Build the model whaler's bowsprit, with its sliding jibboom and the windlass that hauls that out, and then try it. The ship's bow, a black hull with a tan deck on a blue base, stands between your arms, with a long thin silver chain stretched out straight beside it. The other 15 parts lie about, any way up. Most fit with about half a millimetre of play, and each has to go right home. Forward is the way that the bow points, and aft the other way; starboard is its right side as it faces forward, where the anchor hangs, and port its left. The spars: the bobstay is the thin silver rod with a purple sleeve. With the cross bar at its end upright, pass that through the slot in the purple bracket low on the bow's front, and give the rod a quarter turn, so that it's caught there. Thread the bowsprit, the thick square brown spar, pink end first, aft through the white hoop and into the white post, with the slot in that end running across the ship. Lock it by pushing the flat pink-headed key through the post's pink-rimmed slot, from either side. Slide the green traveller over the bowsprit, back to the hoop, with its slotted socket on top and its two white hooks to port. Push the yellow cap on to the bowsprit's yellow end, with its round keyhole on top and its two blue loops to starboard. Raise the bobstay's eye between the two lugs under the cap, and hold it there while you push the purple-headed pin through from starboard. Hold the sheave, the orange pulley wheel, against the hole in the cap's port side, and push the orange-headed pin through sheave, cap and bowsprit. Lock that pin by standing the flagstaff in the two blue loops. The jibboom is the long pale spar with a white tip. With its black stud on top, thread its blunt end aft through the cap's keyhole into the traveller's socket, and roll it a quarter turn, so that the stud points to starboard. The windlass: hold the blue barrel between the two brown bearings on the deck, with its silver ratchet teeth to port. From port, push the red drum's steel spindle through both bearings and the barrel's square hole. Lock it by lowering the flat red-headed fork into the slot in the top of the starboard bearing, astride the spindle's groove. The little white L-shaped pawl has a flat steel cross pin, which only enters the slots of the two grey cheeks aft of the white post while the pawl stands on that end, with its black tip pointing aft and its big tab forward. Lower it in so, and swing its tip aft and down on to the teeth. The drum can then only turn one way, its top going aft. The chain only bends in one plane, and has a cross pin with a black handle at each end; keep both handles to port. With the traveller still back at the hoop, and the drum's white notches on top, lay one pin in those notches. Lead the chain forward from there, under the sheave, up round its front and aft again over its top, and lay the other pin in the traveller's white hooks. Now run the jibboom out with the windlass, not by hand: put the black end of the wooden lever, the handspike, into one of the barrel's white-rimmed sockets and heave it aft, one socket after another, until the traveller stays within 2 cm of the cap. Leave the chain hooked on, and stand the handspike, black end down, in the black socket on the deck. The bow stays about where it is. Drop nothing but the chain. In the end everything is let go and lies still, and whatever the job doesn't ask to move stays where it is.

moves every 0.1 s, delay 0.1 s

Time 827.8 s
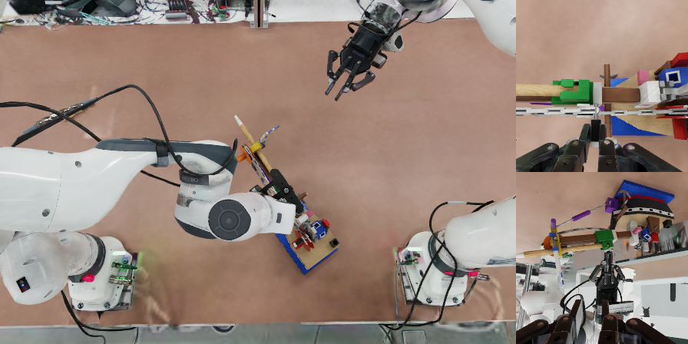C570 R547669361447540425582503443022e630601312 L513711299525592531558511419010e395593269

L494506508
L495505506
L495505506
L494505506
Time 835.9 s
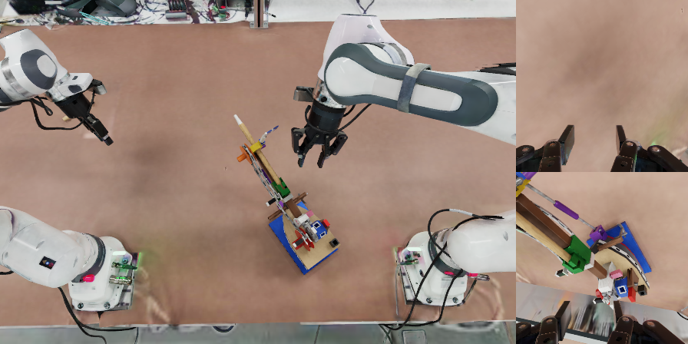C570 R534687318486584448597522509046e627592276 L376725353532588464574453451045e372593285

R511519474519486498500 L452521531510498493500
R511518475519486498500 L451522532511498494500
R511518476519486498500 L450522532512498495500
R511517477519486498500 L450523531513498495500
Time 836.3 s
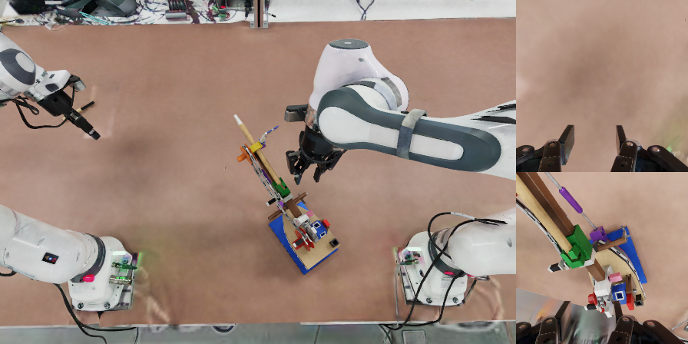C570 R532691309491591459595520524046e629592267 L364728359540587472571451449045e371595291

R511517478519486498500 L449523531514499496500
R511517479519486498500 L447523530515499497500
R511517481519486498500 L446523530516500498500
R511518482519486498500 L445523529516500500500
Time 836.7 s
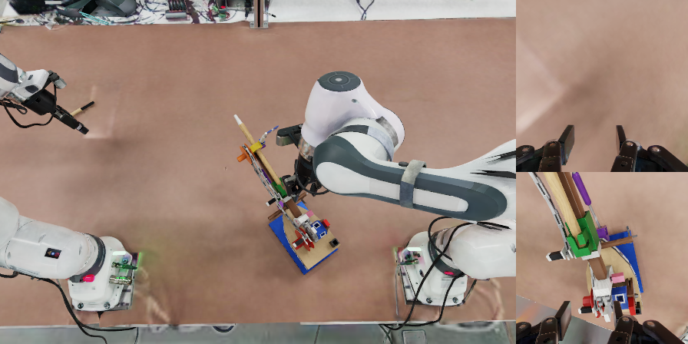C570 R531695300495596471591516538046e631592259 L351731366545588485569454444045e369597296

R510519484520487498500 L445524529517501501500
R510520485520487498500 L445524528517501502500
R512525492518488498500 L445524528517502503500
R513529499517490498500 L445524527518502504500
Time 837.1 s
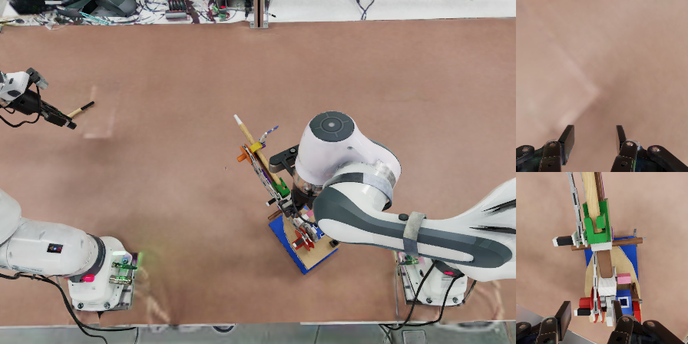C570 R529700292498599485585510552046e633594253 L338733373546589499568463437045e366600301

R514531505515492498500e502506480 L447524526517502504500
R514523509512495498500e501505483 L448524525517503506500
R513513511509497498500 L450524524516503507500
R513505514507499498500 L453523522515503507500
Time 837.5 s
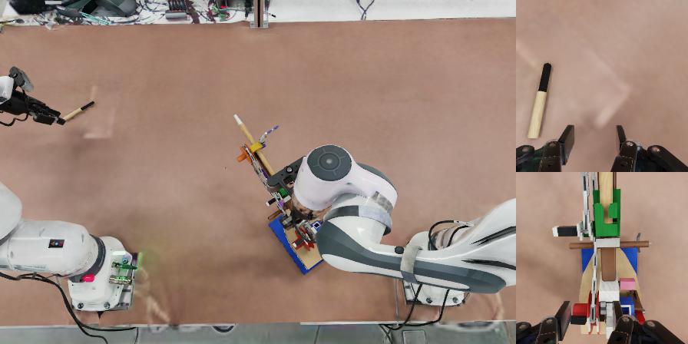C570 R530708288498600494581505559046e633594250 L326736379545589513568476430045e363603305

R512501515506499498500 L462521516511503506500
R512501515506499498500 L466520513509502506500
R511501514506499498500 L469519512509502506500
R510501510505499499500 L470518511508502506500
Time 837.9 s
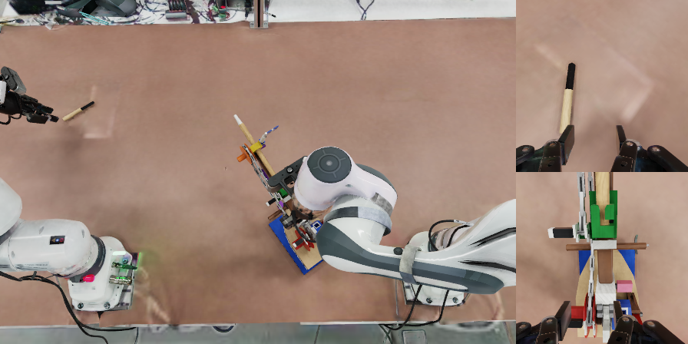C570 R531708290499600495581504559046e633594250 L318738384542588522566487426045e361605308

R508501506504499499500 L472518509507501506500
R505500503503499500500 L473517507506501505500
R502500502 L475517507506501505500
L475517506505501505500
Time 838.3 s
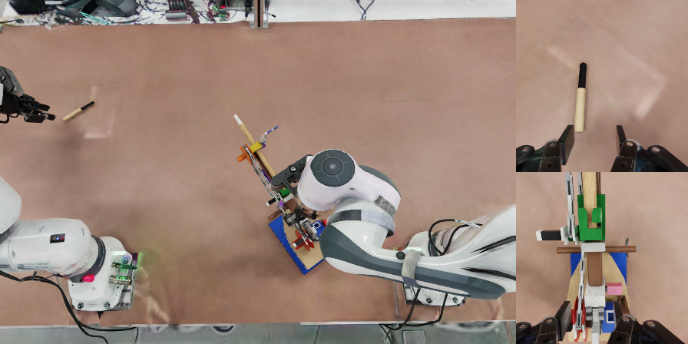C570 R533709292500600500581501559046e634595247 L314739386540588526565493424045e359606309

L475518506505500505500
R498501499 L477518505505500505500
R498501499 L479517503504500505500
R498501498 L482517502502500504500
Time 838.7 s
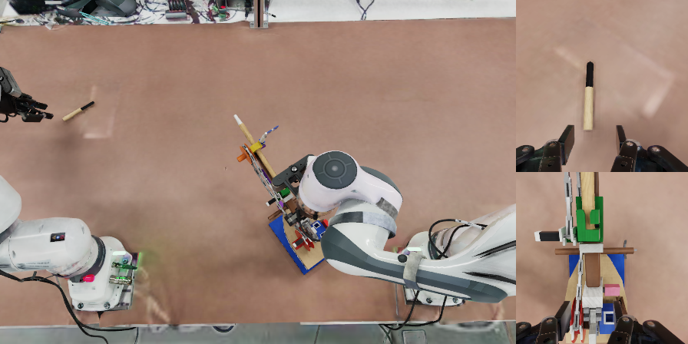C570 R533708293499600501580500560046e635596246 L311739387539587529564497423045e358607310

R498501498 L483516501502499504500
R498501498 L484515501502499504500
R498501498 L484515500502499504500
R498501498 L487514499
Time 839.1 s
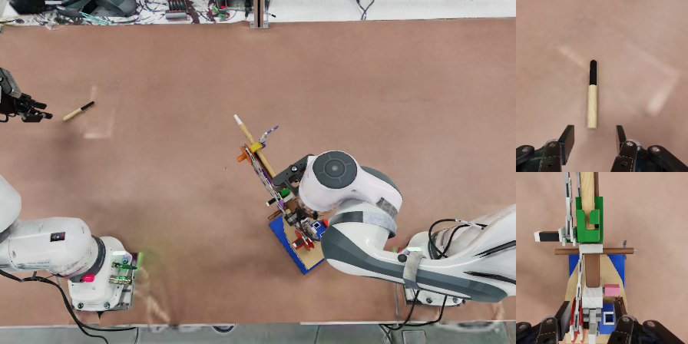C570 R533708293499600501580500560046e635596246 L310740388538588530564499423045e358608311

R498501498 L491510499
R498501498 L495505501
R498501498 L499500502
R498501498 L501497502
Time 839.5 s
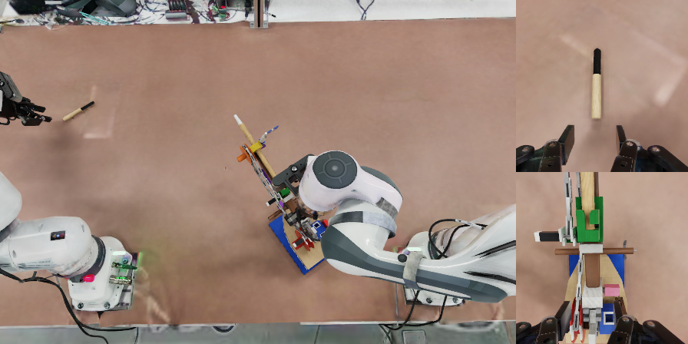C570 R533708293499600501580500560046e635596246 L307744387536588531564501424045e357609313

R498500498 L501497501
R498500498 L501498499
R498499498 L501498499
R498499498 L502498499
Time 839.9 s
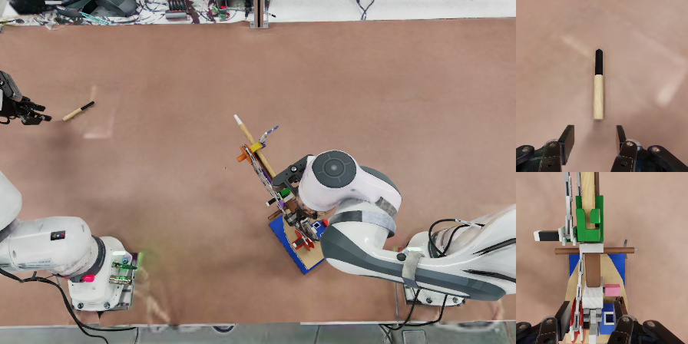C570 R533709293499600500580500560046e634595247 L307744388535588531564501423045e357609313

R498498499 L502498499
R498498499 L502498499
R499498499 L502498499
R499498499 L502498499
L502498499
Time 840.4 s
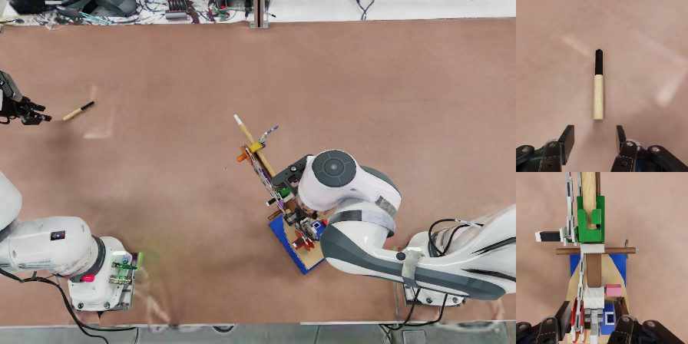C570 R533709292499600500580501559046e634595247 L307744388535588531564501423045e357609313

L502498499
L502498499
L502498499
L502498499
R501510499 L502498499
R501519499 L502499498
R501522499 L501499498
R501525500
R502525502
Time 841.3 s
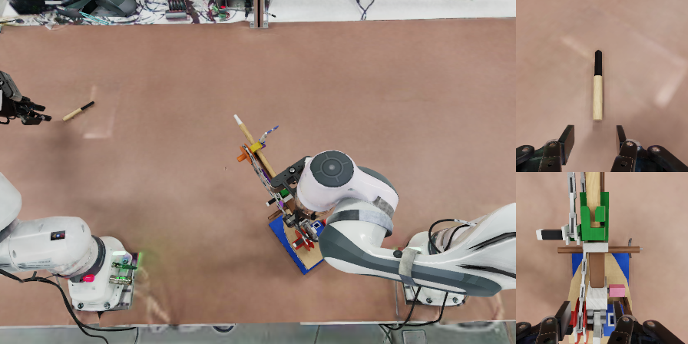C570 R532711291499600498580502560046e633595249 L307743388536588531564501424045e357609312

R503521504
R504519506503501499500
R504516507504501499500
R504514507504501499500
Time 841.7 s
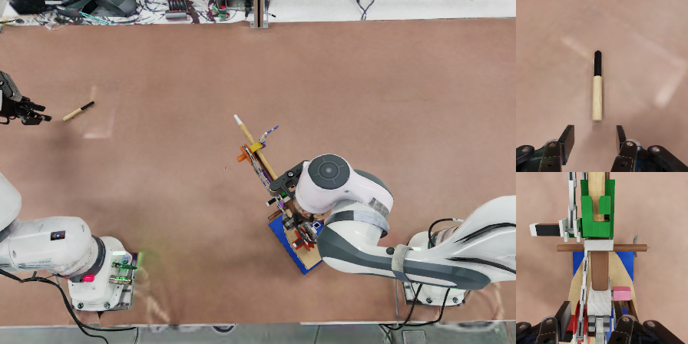C570 R532717290499600496580504560046e631594253 L307743387536588531565501424045e357609312

R504514507504501499500
R504514508504501499500
R504513508505502499500
R505512508505502499500
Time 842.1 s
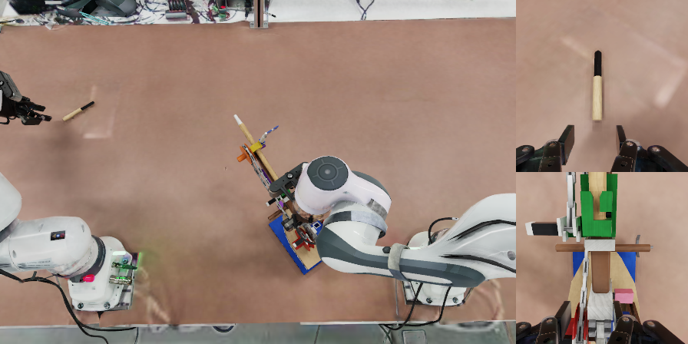C570 R532719290498600495580504561046e630594254 L307743387536588531565501424045e357609312

R505510508505502499500
R505508508505501499500
R505507509505501499500
R505506509505501499500
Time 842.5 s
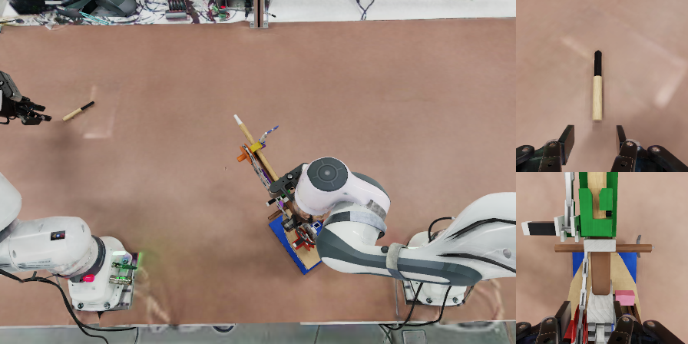C570 R532720290498600495580504560046e629594255 L307743387536588531565501424045e357609312

R505506508505501498500
R505506506504501499500
R503504504
R502501503
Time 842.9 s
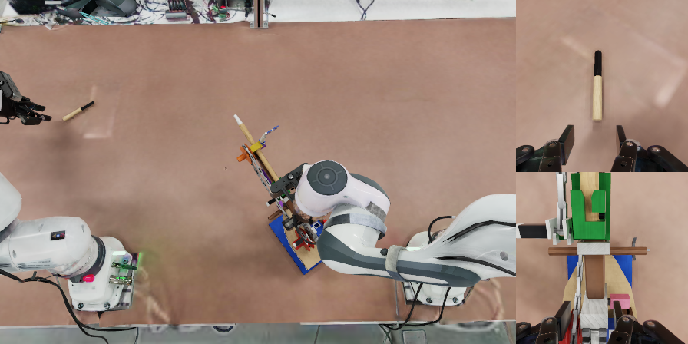C570 R533721292499600499580501560046e629594254 L307743387536588531565501424045e357609312

R501500502
R500498501
hold
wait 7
R500498500500500500460
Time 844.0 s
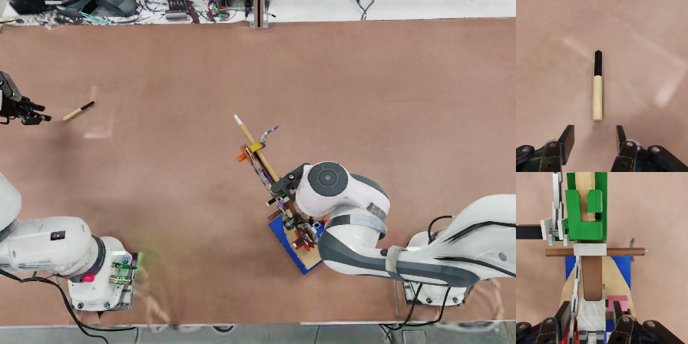C570 R533722292499600500580501560046e628594254 L307743387536588531565501424045e357609312

R500498500500500500460
R500498500500500500460
R500498500500500500472
R500498500500500500472
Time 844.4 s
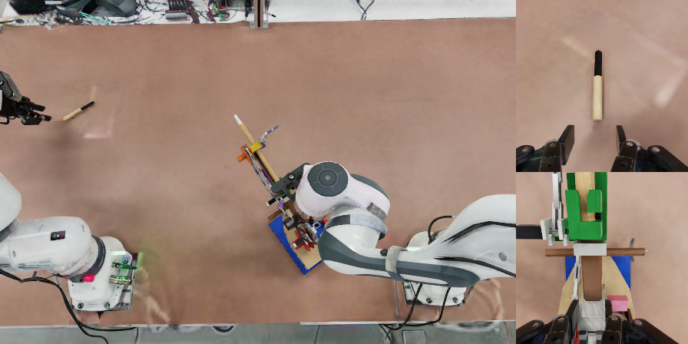C570 R533722292499600500580501560028e628594254 L307743387536588531565501424045e357609312

R500498500500500500472
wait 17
R500495501
R499492501
R496491505500501500490
R492490509
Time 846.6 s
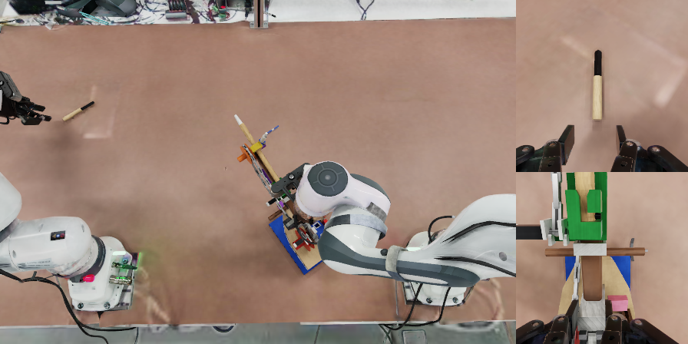C570 R533722292499600499580501560029e629594254 L307743387536588531565501424045e357609312

R486491515500502500490
R481491520501503500490
R476491526501504501490
R500500500500500500490
